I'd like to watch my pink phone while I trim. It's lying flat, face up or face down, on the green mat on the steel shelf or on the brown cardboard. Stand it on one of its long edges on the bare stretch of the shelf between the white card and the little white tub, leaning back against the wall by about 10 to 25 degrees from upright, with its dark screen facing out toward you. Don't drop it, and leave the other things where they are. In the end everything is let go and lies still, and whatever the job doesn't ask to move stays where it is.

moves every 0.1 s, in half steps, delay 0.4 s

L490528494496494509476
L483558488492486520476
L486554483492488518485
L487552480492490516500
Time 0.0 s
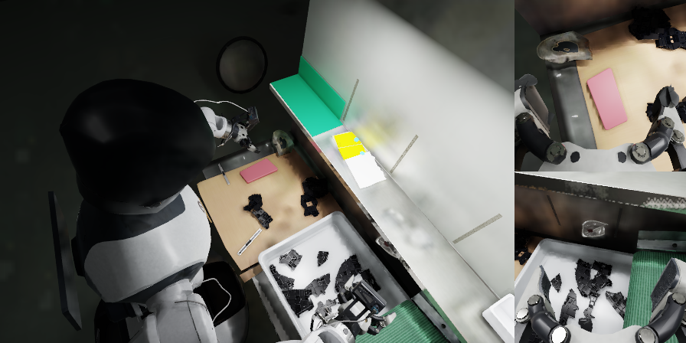C556 R577701285572526564567498426121e468730240 L501729442580558517520501402121e392723386

L481564482490486521500
L484556483492488518500
L486554483492488518500e495498503
L481564482491486523500e497498507
L482556484494490520500
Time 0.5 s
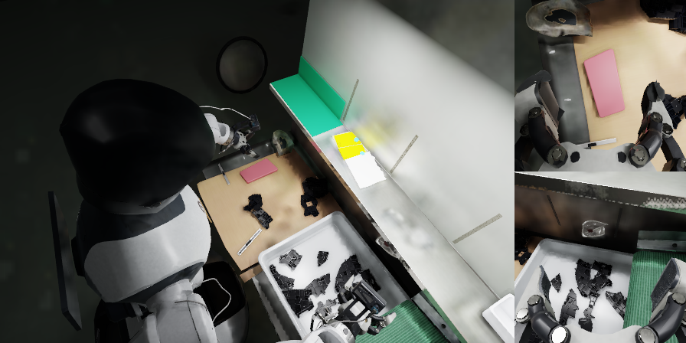C556 R577701285572526564567498426121e468730240 L496742439568570521530499405097e393724384

L484554483494490518500
L484556485492488518500
L488552484492488516500
L494528491496494509500e499496515
L496522491496496507500e496494519
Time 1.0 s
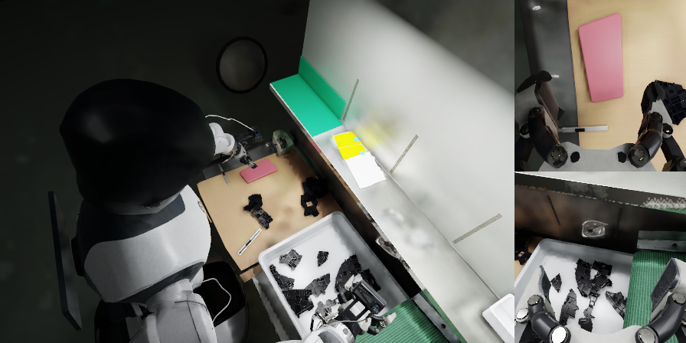C556 R577701285572526564567498426121e468730240 L492757436552582523542499409097e393724383

L491526496496494511500
L492528492496494509500
L496520493497496507500
L497518495497496507500
L497514497e496494517
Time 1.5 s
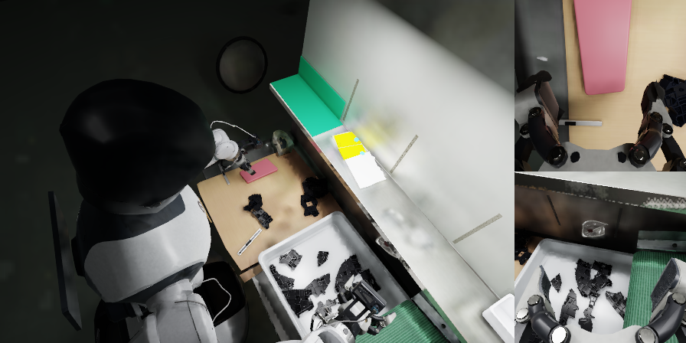C556 R577701285572526564567498426121e468730240 L489766433540589522549500413097e394724384

L497514497499498504500e492494520
L493514497499498506500
L497514495499496504500
L498508499
L500504498e497496513
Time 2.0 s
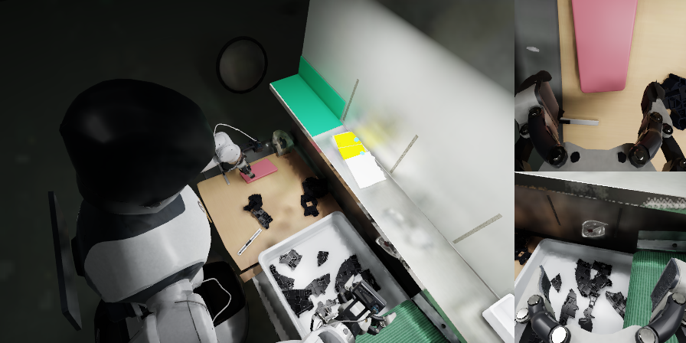C556 R577701285572526564567498426121e468730240 L487771432534591522552500415097e395724385

Le497496515
hold
hold
hold
L505522497498498500500
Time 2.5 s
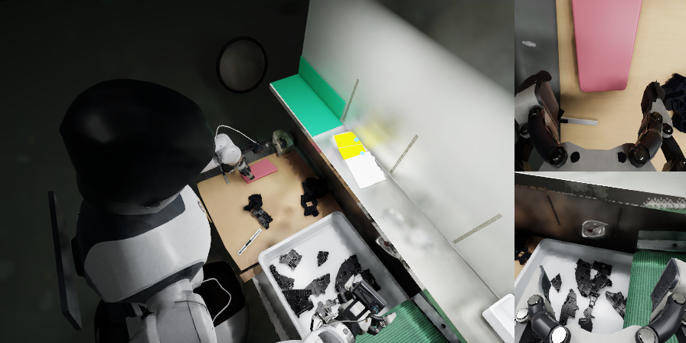C556 R577701285572526564567498426121e468730240 L487773432532592522554501416097e395724386

L511540495
L511540495500498502500
L508520498
L506516501
L507518503e501496512
L504520501e499496515
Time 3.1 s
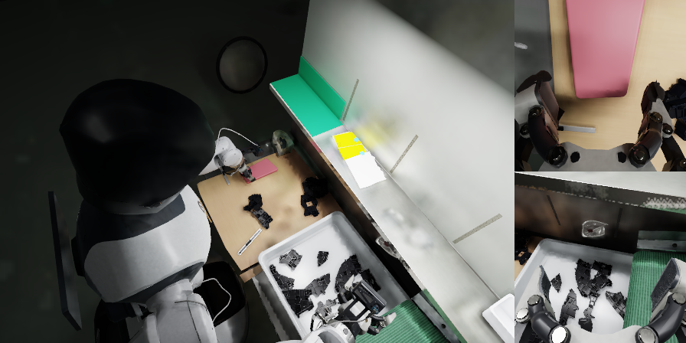C556 R577701285572526564567498426121e468730240 L488778431531592522555501416097e396724386

L503516503
L503514503
L502512501
L504512499
L506512499
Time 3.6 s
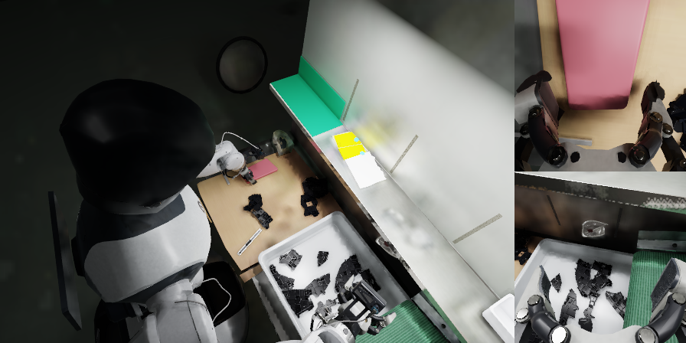C556 R577701285572526564567498426121e468730240 L489784431531593522555502417097e397724387

L504506501
hold
L498504499
L498504499
L498504499
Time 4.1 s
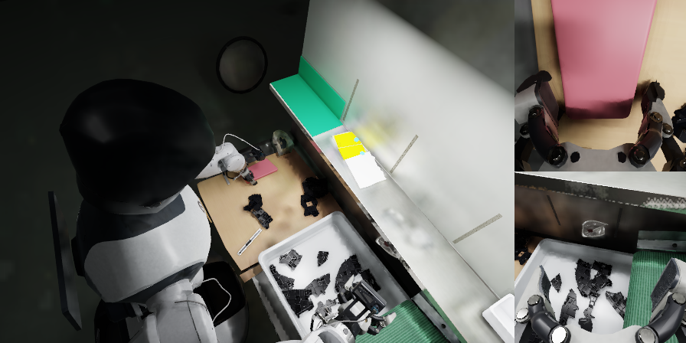C556 R577701285572526564567498426121e468730240 L490786432531592523555502417097e398724387

L498504499
L498504499
L498504499
L498504499498498500460
L498504499498498500460
L492506502500500502460
L490506502501500504460
L490506502501498504460
L490508502500498502460
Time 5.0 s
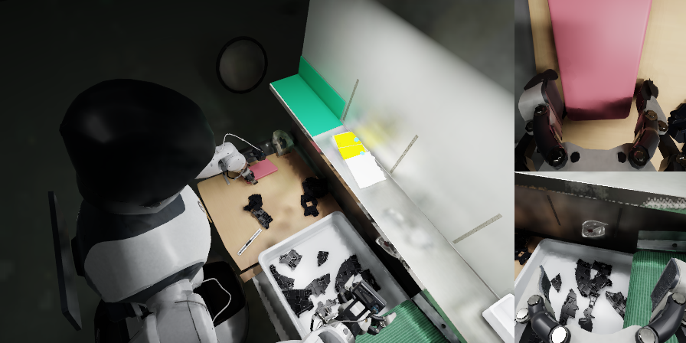C556 R577701285572526564567498426121e468730240 L491786431532592522555501417083e398724387

L490508502
L490508502
L490508502
L490508502
L490508502
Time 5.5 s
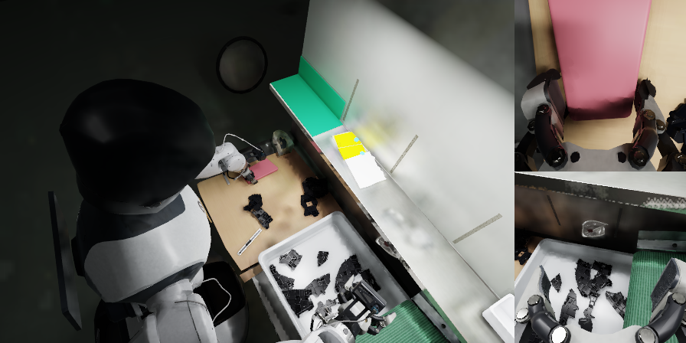C556 R577701285572526564567498426121e468730240 L491786431532592522556501417081e398724387

L490508502
L490508502
L490508502
R489492515494492493460 L496478499497502503490
R480486529489482486460 L501448498495504503490
R479486532489482486460 L513432503496506499490
R479486532491482488460 L522426499497506497490
R475484535489480486470 L520426489496508499490
R479486532489482486485 L523430486495508497490e508484543
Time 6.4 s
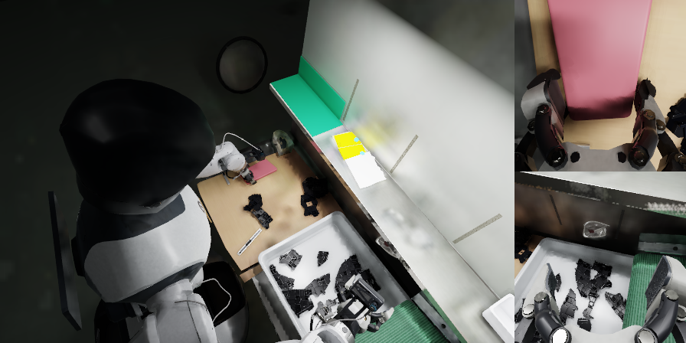C556 R576700287570525566570493429099e468729240 L489784430530593520555500416081e398724388

R479486532489482486500 L525432484495508497490e506480550
R477484534488480484500 L521434477494510499490
R479482532490482484500 L523438474493508497490
R479482532489484486500e518482461 L521438477496510499490e499442591
R477482534488482484500e523476449 L522436470494512499490
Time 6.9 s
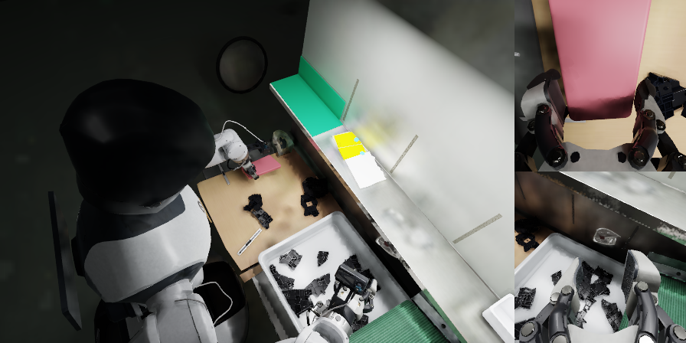C556 R571697295561524575579478443047e470728235 L493768427530595512550495413081e400721396

R477488532489480486500 L521440477496510499490
R477490532487482487500 L520442473496510499490
R477484534488480484500 L521440466494510499490
R479482532491482486500e531468456 L522444470493510497490
R481484531489482486500e535458447 L522442470493510497490
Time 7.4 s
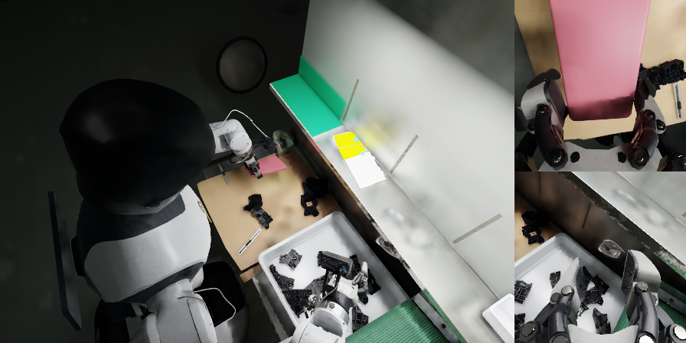C556 R565692303552524582583461459047e475724228 L498754418531595501543487410081e402710414

R477492532484480485500 L522440464492510500490e530446540
R478488530489482486500 L523444468494510499490
R481484531489482486500e537458465 L524444472495510497490
R479482534488480484500e543444457 L522442464491510498490
R480488529486482485500 L521446466493510497490
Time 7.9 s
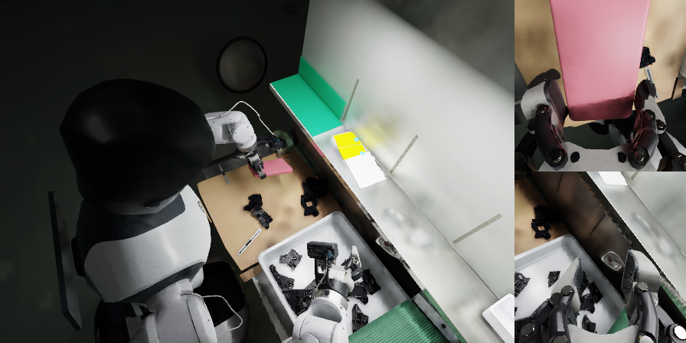C556 R559689312540527587582448478047e482717220 L502741409530595489535479409081e407699424

R480488529488484484500 L521446468494510499490
R479484534488482484500e544446477 L520444462492510500490e535452518
R479484532489482486500e544434469 L521446468493508497490
R482488527486482485500 L521446468493508497490
R481484531488480484500 L521444460490510500490e537458508
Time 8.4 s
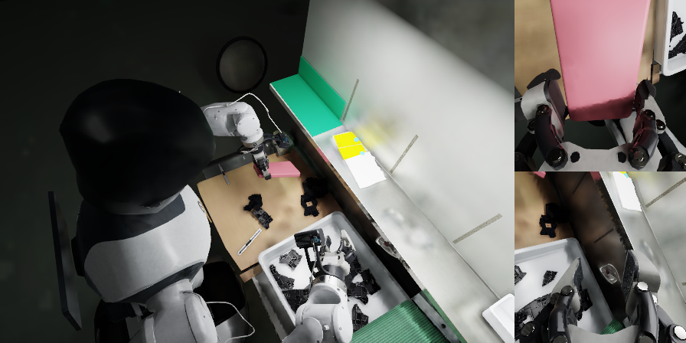C556 R554685320529532590577436498047e491708214 L507728399529594479526471408081e415689430

R483482531491482486500e541454499 L520446464492510500490e535458508
R481480531490484484500e541448499 L523446468493508497490
R480484529486482483500 L523442460491510498490
R480484529489482486500 L519448461492510500490
R481480533491482486500e538472524 L520448464492510500490
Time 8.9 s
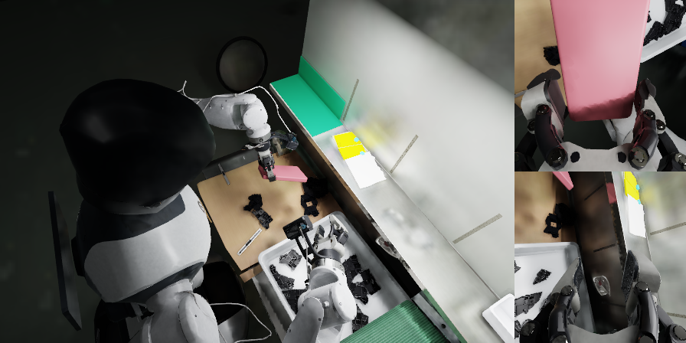C556 R548681328518538591567427517047e502698213 L512715389525591468518463409081e424680432

R478480536490480484500e541466525 L521444460489510498490
R482482529490482484500 L520446464491508498490
R481480531491482486500 L520448462492510500490e532460495
R481480533491482486500e536434512 L520448462492510500490
R484482526490484484500 L519450467493508497490
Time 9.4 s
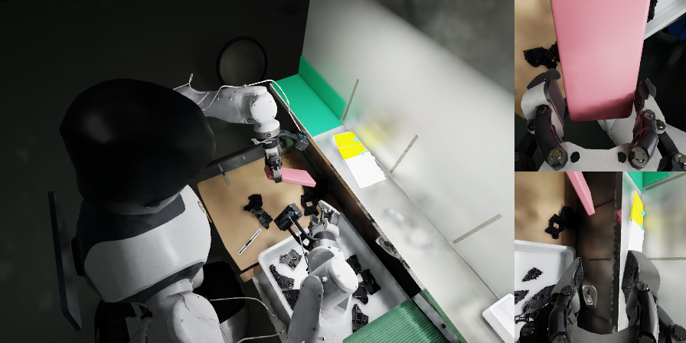C556 R542678336509546589552422535047e512689217 L516703379522588458511455411081e433672432

R495488514493492489500 L511468479496506499490
R493490514494494493500 L508474484496504499490e510466498
R491492514494492493500e514458505 L508474482496504499490e508464498
R489490515494490493500e512458506 L509474488498504499490
R496492509496494493500 L509478488
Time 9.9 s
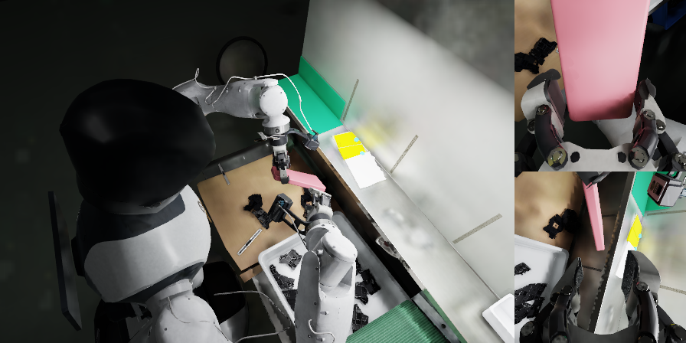C556 R538674343501553585536420549047e520678222 L521691369518584450504448415081e441665429

R496494509497496495500 L506482488498504499490
R496496507497496497500 L504484489e502466500
R496496507497496497500 L504484491498502499490e499458502
R496496507497496497500e504470501 L506486499500502500490
R496496507497496497500e504468499 L505486495
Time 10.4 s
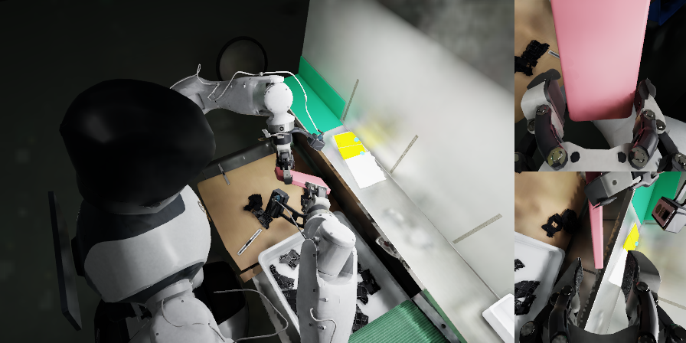C556 R536672346499556583529421554047e523670224 L523686365516583446502445416081e444659428

R501496504497498497500 L504486491
L501490496e496476501
L500494498e495478503
L501498504
hold
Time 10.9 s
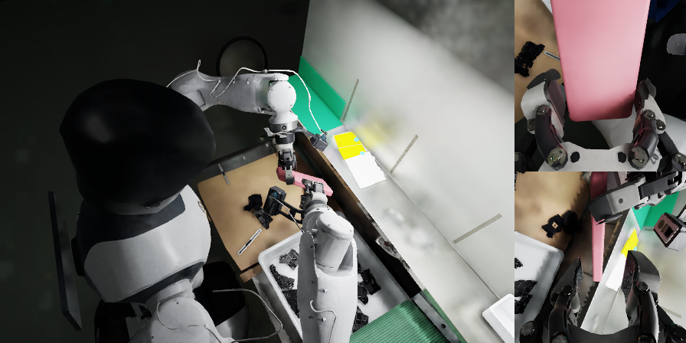C556 R534671348497558581525422557047e524665224 L524683363515582444500444417081e445654428

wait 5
R502516518502500501500
R501530531503502503500
R499536531501502506500
R500522516e503484503
R499518515e502476500
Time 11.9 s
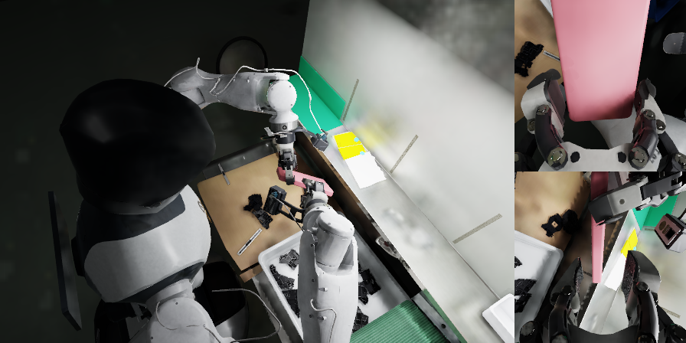C556 R535671349498558582524421557047e524665225 L524682363515582444500444417081e445651428

R503514514500502500500
R501514514500502502500
R503514512
R500514510e503486503
R500512510501502504500e502482501
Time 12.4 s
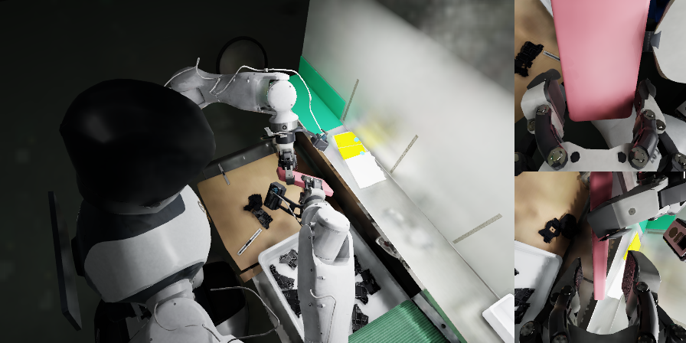C556 R534677355497557582527421555047e526664228 L524682363515582444500444417081e445651428

R502508510
R502510510
R499506506
R499506502
Re500490498
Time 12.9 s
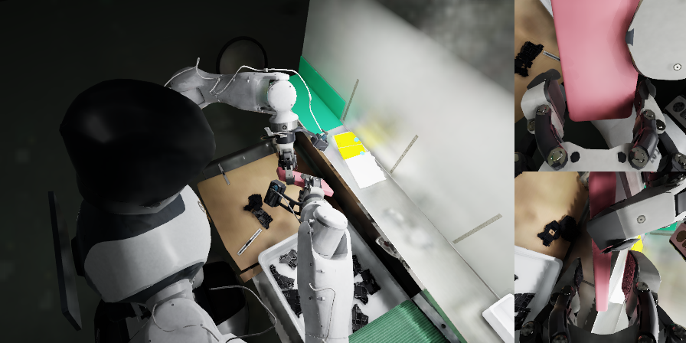C556 R535680358497556583529421554047e526662229 L524682363515582444500444417081e445651428

Re500490498
hold
hold
hold
R500500500500500502460
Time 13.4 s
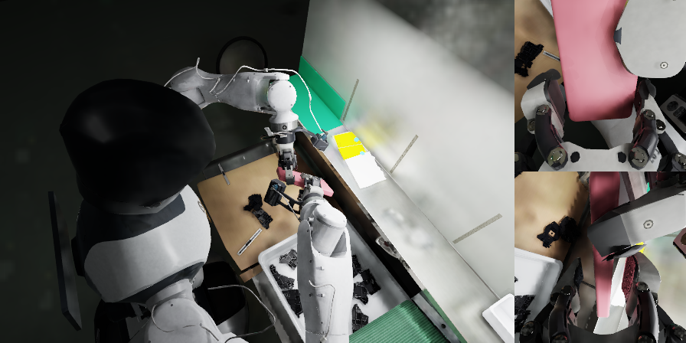C556 R535681359497556583529421554047e527662230 L524682363515582444500444417081e445651428

R500500500500500500460
R502500500500500500467
R502498500500500500483
R502500500500500500483
R502500500500500500483
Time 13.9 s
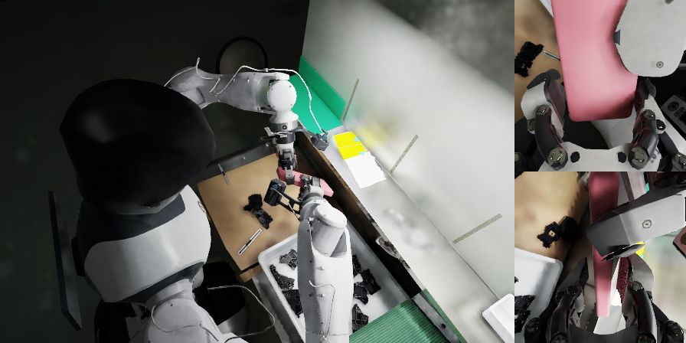C556 R535681359497556583529421554026e527661230 L524682363515582444500444417081e445651428

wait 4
L500500500498502500535
L500500500498502500535
L500502500500500500529
L500504500500500500510
hold
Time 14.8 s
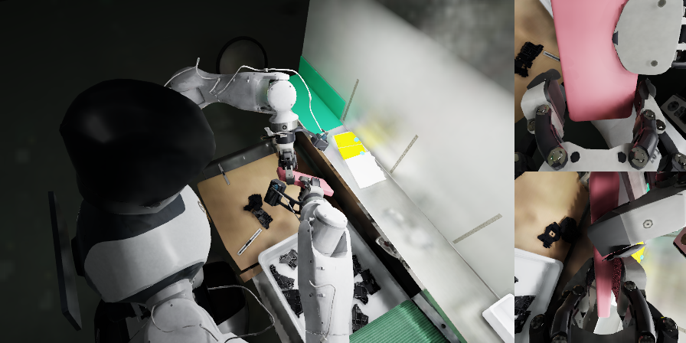C556 R535681359497556583529421554019e527661230 L524682363515582444499444417083e445651428

hold
hold
hold
hold
hold
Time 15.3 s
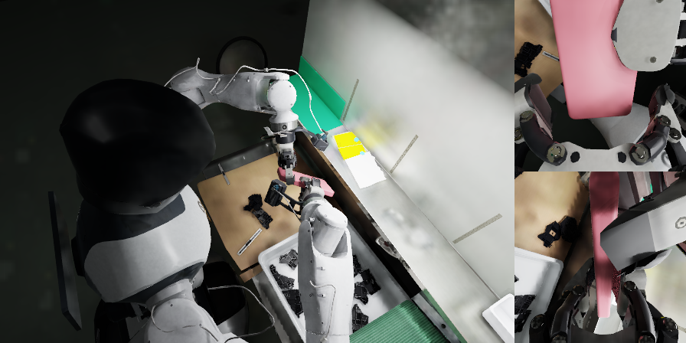C556 R535682359497556583529421554019e527661229 L524682363515581444499443418114e445651428

R520498479494510501490 L497482513
R541498457488520501490 L494464526
R537496465492516500490 L497464521
R534480471492514500490 L496468517e484460504
R544468469488518501490 L494468518e482454504
R558454468489522498490 L496466528
R535470482496512499490e495464497 L495480515
R538480485494512499490e496462501 L498488509
R556482475486520501490 L497488507e489470498
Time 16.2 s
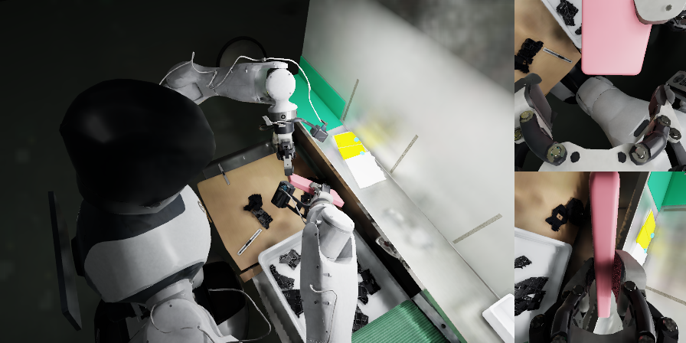C556 R542681352505563578537426557019e525659227 L523676366514581443499442418114e443647429

R566474474488522501490 L498484509e487462499
R563480479488520501490 L498492511
R569488478486522501490 L499498502
R567490480488522501490
R570494482488520501490 Le493476497
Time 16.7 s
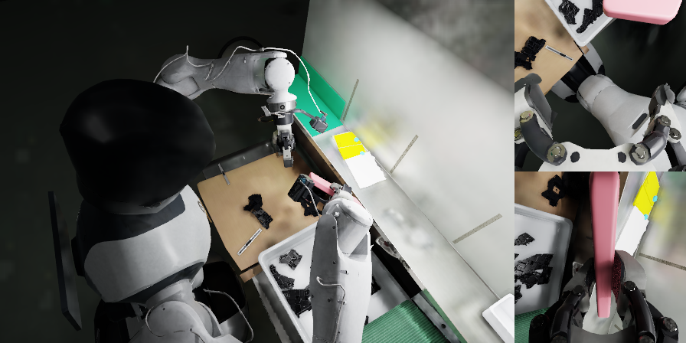C556 R554673345517569570547432556019e525650227 L522671370514581443499442418114e441641429

R570500484486520501490e503466532 Le491472496
R571502485488522501490e502464534
R572502483487522499490
R574506483486522501490
R572510483486520501490 Le493474496
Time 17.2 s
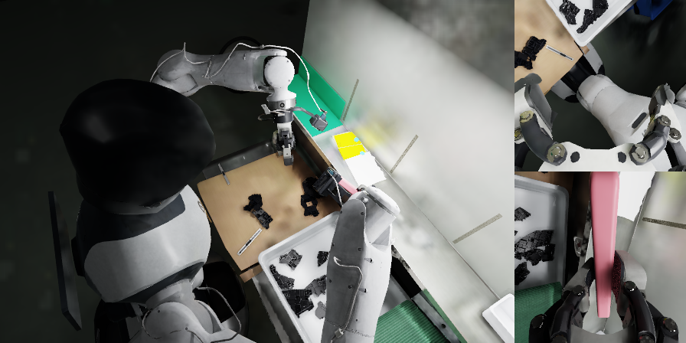C556 R573670340530577556559439553019e526643234 L522670371515581443499443418114e439636428

R543506490492512500490 Le492472494
R543512490492512502490 L501500504
R559522488490516502490
R566526484488520501490e502486551
R542520488492514500490e498484535
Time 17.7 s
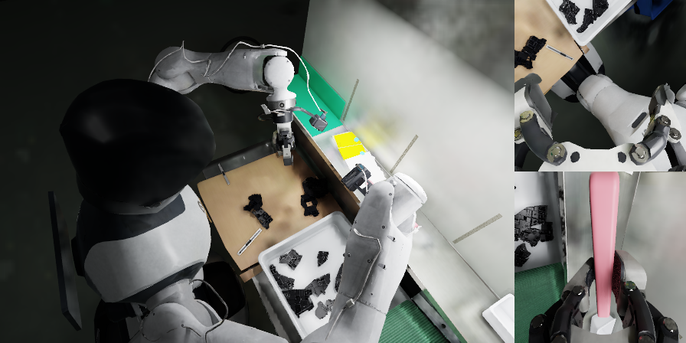C556 R590671336538583541568445548019e527637244 L522670371515581443499443418114e438634428

R531516491494508499490 Le494476493
R531520491494508501490 Le492474494
R529526493494508501490 L501500504
R523522493496506501490
R517518494496504501490
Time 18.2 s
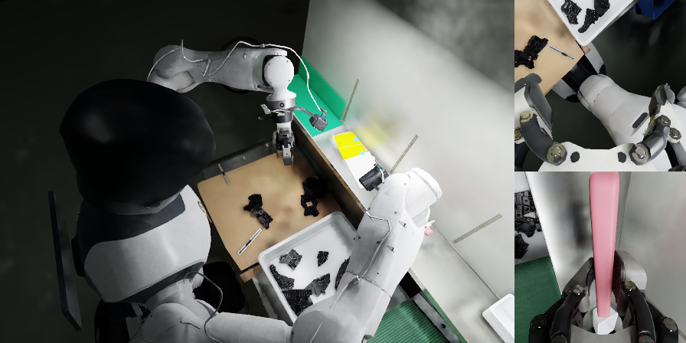C556 R602675334542586530574448543019e528635253 L522670371515581443499443418114e438632427

R515516494e496490517
R512514497496504501490e495486515 Le494478493
R514508491496506499490 Le494478493
R513506495 L501500504
R513510495498502500490
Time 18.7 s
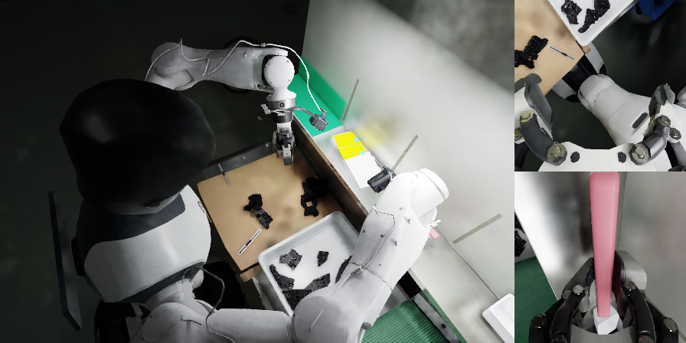C556 R607679333543587526577450541019e529636258 L522670371515581444499443418114e437629427

R509510496
R503508497e496490507
R501504498e495488505
R503498495
hold
